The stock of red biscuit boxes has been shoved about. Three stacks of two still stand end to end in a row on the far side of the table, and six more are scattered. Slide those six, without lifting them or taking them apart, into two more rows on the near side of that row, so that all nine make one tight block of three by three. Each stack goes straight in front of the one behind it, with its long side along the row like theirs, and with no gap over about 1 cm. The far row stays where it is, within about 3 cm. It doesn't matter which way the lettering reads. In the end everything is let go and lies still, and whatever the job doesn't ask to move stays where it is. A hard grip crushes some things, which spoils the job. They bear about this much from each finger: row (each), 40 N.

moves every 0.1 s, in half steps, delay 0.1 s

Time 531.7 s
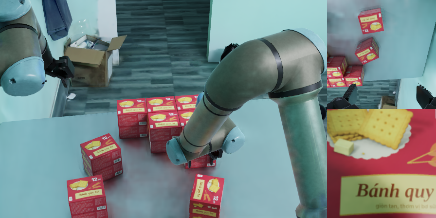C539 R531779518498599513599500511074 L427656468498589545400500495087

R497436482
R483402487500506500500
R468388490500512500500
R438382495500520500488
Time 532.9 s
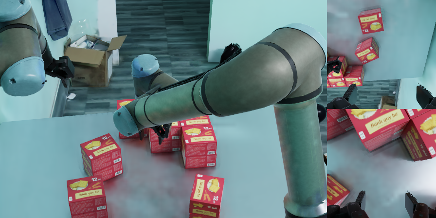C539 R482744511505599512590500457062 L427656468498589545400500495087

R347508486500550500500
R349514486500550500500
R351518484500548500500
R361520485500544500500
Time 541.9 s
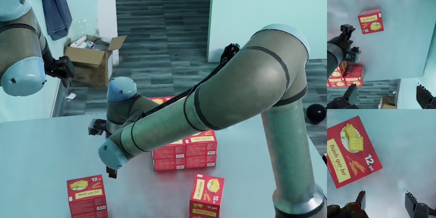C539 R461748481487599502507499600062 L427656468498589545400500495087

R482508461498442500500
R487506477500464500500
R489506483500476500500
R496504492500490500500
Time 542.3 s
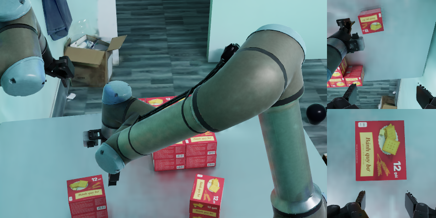C539 R459749476487599498479500598062 L427656468498589545400500495087

R496502494
hold
hold
hold
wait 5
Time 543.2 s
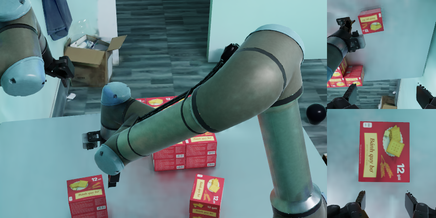C539 R458749476487599497477500597062 L427656468498589545400500495087

hold
R500518500
R500536500
R502578498
R504608498
R504618498
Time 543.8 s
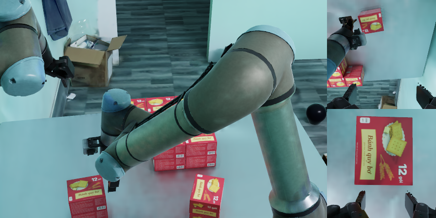C539 R458761476487599497477500597062 L427656468498589545400500495087

R504606498
R500580498
R498562498
R486534493498502500500
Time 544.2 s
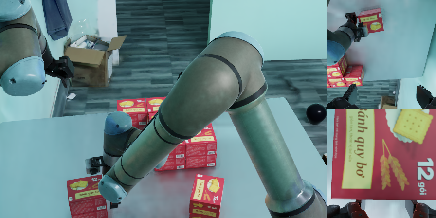C539 R458777476487599497477500597062 L427656468498589545400500495087

R478520491500506500500
R467506480500522500500
R465504472500536498500
R454500466500552500500
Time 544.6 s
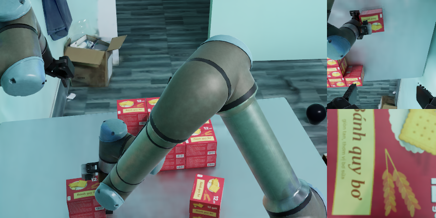C539 R453779472487599498489500599062 L427656468498589545400500495087

R448502467500558500500
R439502471500562500500
R437502477500562500500
R435502483500562500500
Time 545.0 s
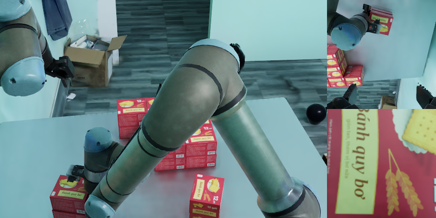C539 R442779467487599503527500596062 L427656468498589545400500495087

R435502489500562500500
R434502497500562498500
R434502501500562498500
R433502510500562500500
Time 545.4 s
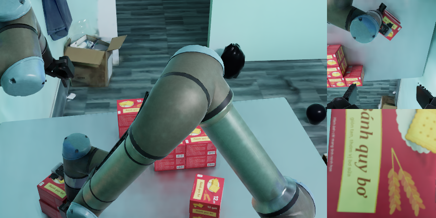C539 R429779466490599508563500578062 L427656468498589545400500495087

R435502515500562500500
R439502525500562500500
R440502529500562498500
R444502537500562500500
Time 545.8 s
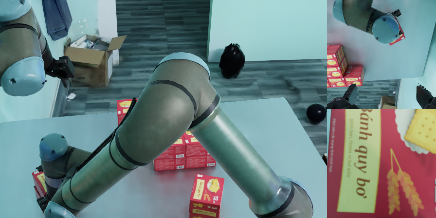C539 R417779469493599512588500547062 L427656468498589545400500495087

R446502541500562500500
R451504551500564500500
R457504562500564498500
R468504582500560498500
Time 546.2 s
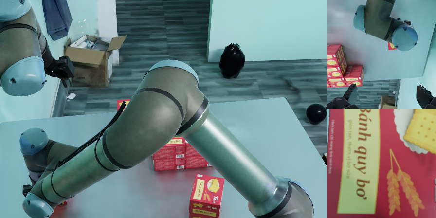C539 R407779478498599513600500508062 L427656468498589545400500495087

R477502599500556498500
R492502616500550500500
R500504620500546500500
R506504616500552500500
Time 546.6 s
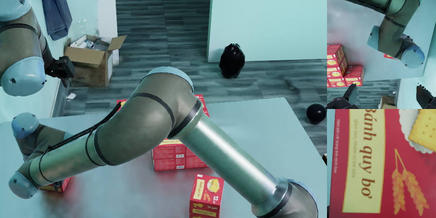C539 R404779497503599513597500476062 L427656468498589545400500495087

R504504610500560498500
R511504599500566498500
R515504593500566498500
R524504585500566500500
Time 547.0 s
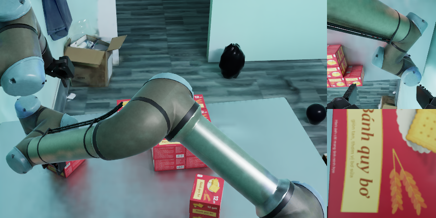C539 R404779516508599511580500440062 L427656468498589545400500495087

R528504582500566500500
R540504578500566500500
R548504577500566500500
R555504567498558500500
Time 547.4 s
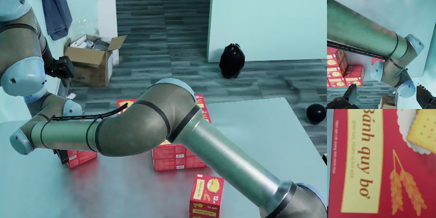C539 R410779530511599507548501412062 L427656468498589545400500495087

R555506555498552500500
R542504536498536498500
R531504524500524498500
R515504511500508498500
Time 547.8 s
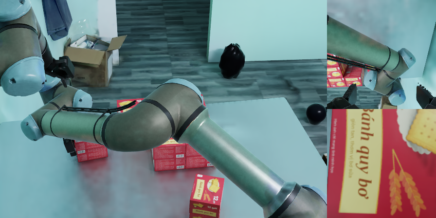C539 R417779538513599503524500403062 L427656468498589545400500495087

R510504505
R504502502
R504502500
R504502500
R504502500
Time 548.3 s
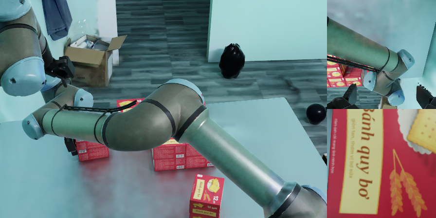C539 R418780538513599503523500403062 L427656468498589545400500495087

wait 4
R506498504500504500500
R512498509500508500500
R531498516500518500500
R545498520500524502500
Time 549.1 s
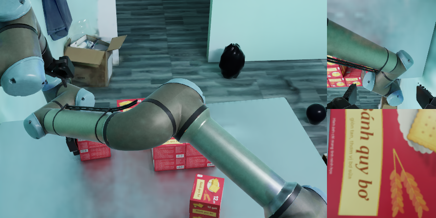C539 R421780540514599502518500402062 L427656468498589545400500495087

R561498521500524502500
R563498517500520500500
R563496515500510500500
R561496515
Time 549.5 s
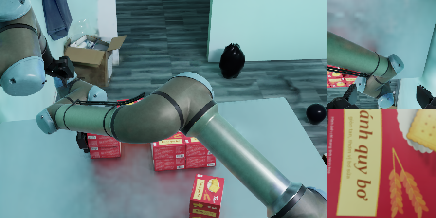C539 R432780543514599500505500400062 L427656468498589545400500495087

R559496515500494502500
R557498515500492500500
R555498517500490500500
R553496517502494500500
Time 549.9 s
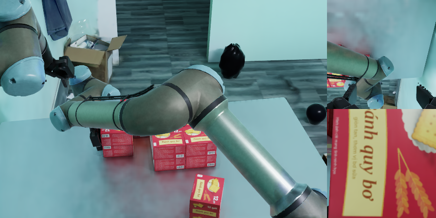C539 R443780546514599501509499400062 L427656468498589545400500495087

R549496517
R545496518
R539498518
R535498516
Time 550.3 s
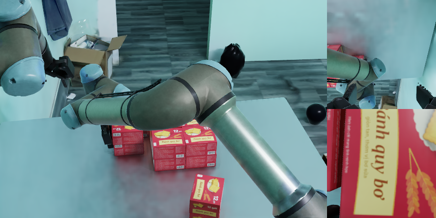C539 R452780549513599502511500401062 L427656468498589545400500495087

R527498511
R522496509
R510496505
R504498502
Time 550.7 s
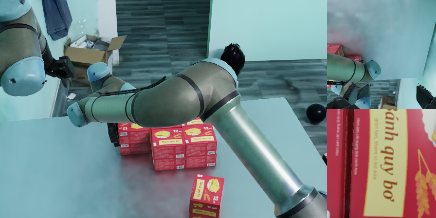C539 R456780551513599502511500401062 L427656468498589545400500495087

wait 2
R494494500
R490488499
R484460499
R478434499
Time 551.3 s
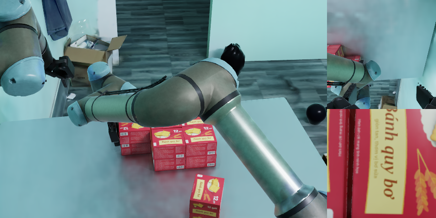C539 R456778551514599501510500401062 L427656468498589545400500495087

R482404499
R490392499
R496390498500498500512
R498398496500496500512
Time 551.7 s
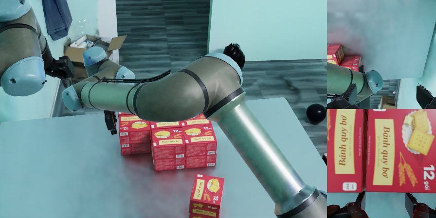C539 R454760551514599501511500401062 L427656468498589545400500495087

R509426486500488500512
R519448479500480502500
R540472458500462500500
R555480447500450500500
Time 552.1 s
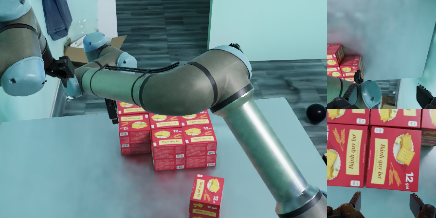C539 R458749547513599503523500403074 L427656468498589545400500495087

R580480426500430500500
R589478417500420502500
R603478405500410502500
R607480404500408500500
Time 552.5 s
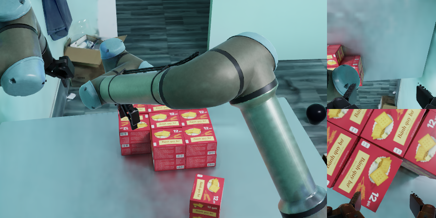C539 R474746532510599508566500425074 L427656468498589545400500495087

R611484400500406500500
R609486400500406500500
R609492400500406502500
R609494400500406502500
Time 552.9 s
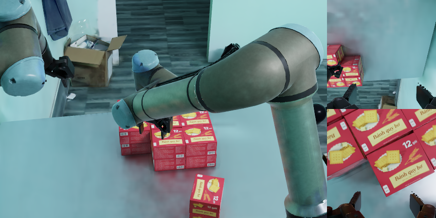C539 R495744514504599513597499476074 L427656468498589545400500495087

R609498400500406502500
R609502400500406500500
R609506400500404500500
R609510400500404500500
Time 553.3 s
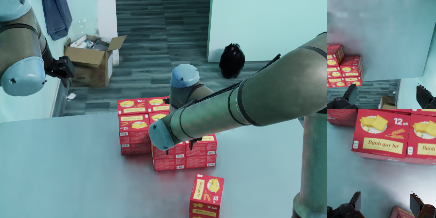C539 R516744495496599512593500536074 L427656468498589545400500495087

R607512402500406502500
R607516402500408502500
R599516409500414502500
R591516417502422500500
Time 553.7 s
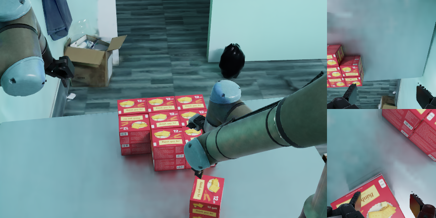C539 R536747477489599507557500582074 L427656468498589545400500495087

R572514434500438500500
R559512445500450500500
R536508466500468500500
R523504477500480500500
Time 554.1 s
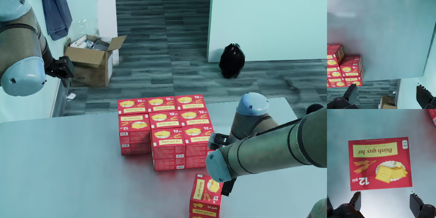C539 R548749466487599504526500597074 L427656468498589545400500495087

R506502492500492500500
R502500496
hold
hold
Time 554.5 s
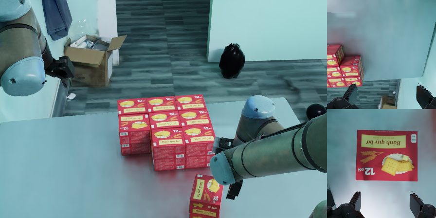C539 R549749465487599503523500597074 L427656468498589545400500495087

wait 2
R500518500
R500536500
R500580500
R500608498
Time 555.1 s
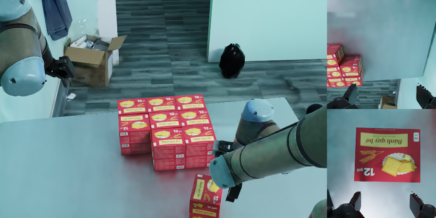C539 R549755465487599504522499597074 L427656468498589545400500495087

R500618496
R500602498
R496576502
R494558502
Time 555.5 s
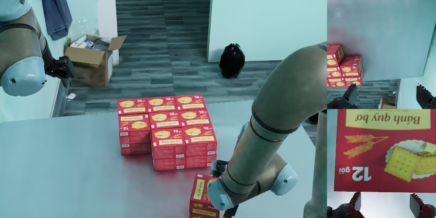C539 R549775465487599503522500597074 L427656468498589545400500495087

R482530505
R472516507
R455504510500502500500
R447502511500504500500
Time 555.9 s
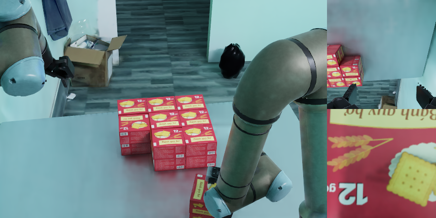C539 R544779466488599503523500597074 L427656468498589545400500495087

R423500518500510500500
R407500521500514500500
R387500522500524500500
R383500522500532500500
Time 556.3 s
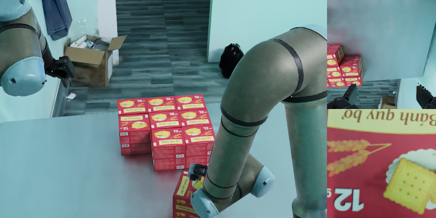C539 R528779469488599504531500595074 L427656468498589545400500495087

R378500528500544500500
R380500532500548500500
R384500538500554500500
R390500542500556500500
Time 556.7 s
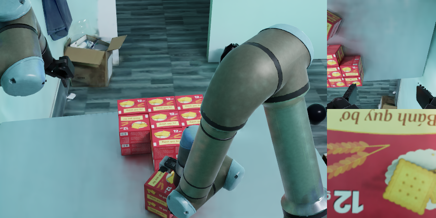C539 R506779474489599507558500582074 L427656468498589545400500495087

R410502543500552500500
R426502538500544500500
R452500528500528500500
R467500520502518500500
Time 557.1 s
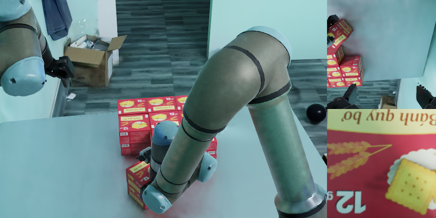C539 R492779481492599510579500562074 L427656468498589545400500495087

R487500509502508500500
R494500506
hold
hold
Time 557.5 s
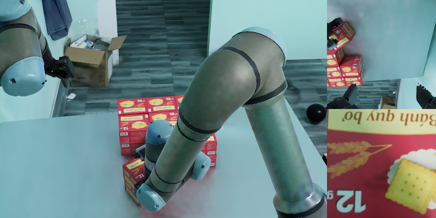C539 R491779482492599511581500559074 L427656468498589545400500495087

R492500506500504500500
R485500509500510500500
R471500524500522500500
R460500534500532500500
R452500546500538500500
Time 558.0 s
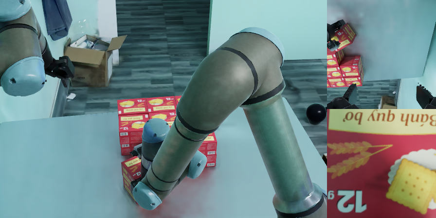C539 R486779486494599512587500549074 L427656468498589545400500495087

R453502548500538500500
R465502554500536500500
R477502559500534500500
R493500560500530500500
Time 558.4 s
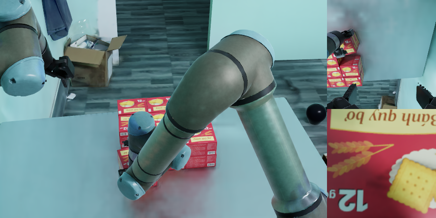C539 R479779495496599513596500527074 L427656468498589545400500495087

R497500560500526500500
R505500556500518500500
R507502556500514500500
R509502549500510500500
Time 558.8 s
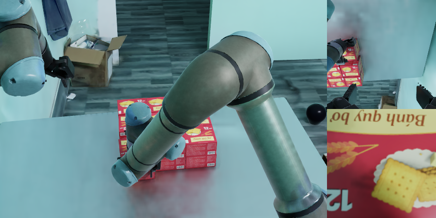C539 R479779506498599513599500515074 L427656468498589545400500495087

R510502545500508500500
R506502532
R505502526
R501502514
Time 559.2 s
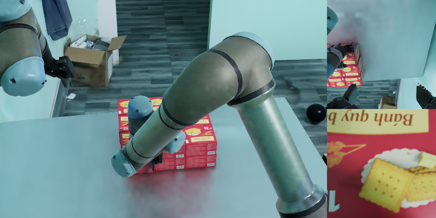C539 R480779512498599513599500511074 L427656468498589545400500495087

R502500508
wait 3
R500496496
R501492490
R501460484
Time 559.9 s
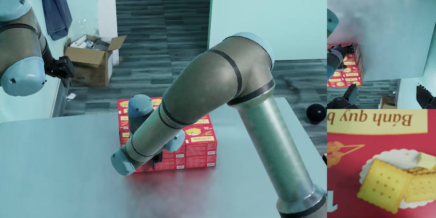C539 R480779512498599513599500511074 L427656468498589545400500495087

R501432480
R501382476
R503356472
R504326464500500500513
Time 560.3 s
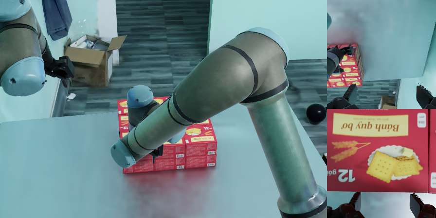C539 R481760508498599513599500511074 L427656468498589545400500495087

R504320456500500500513
R502344454500500500512
R502378458
R502430470
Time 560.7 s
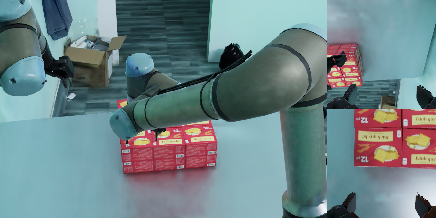C539 R482733501499599512599500511087 L427656468498589545400500495087

R499456480
R498486492
R498494496
hold
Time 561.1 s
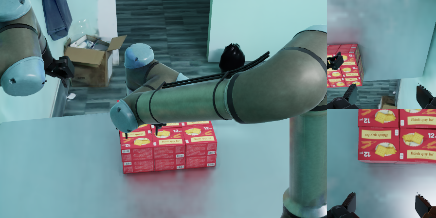C539 R482727498499599513599500511087 L427656468498589545400500495087

hold
hold
hold
hold
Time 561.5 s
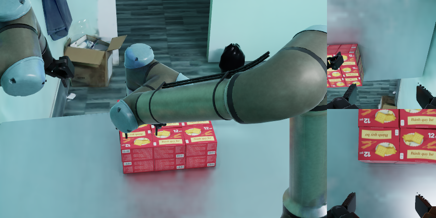C539 R482727498499599513599500511087 L427656468498589545400500495087

hold
hold
hold
hold
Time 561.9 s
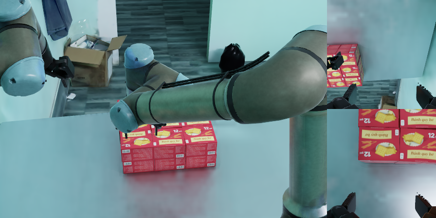C539 R482727498499599513599500511087 L427656468498589545400500495087

hold
hold
hold
hold
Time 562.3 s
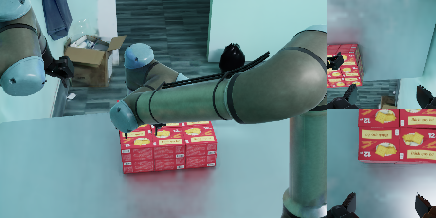C539 R482727498499599513599500511087 L427656468498589545400500495087

done
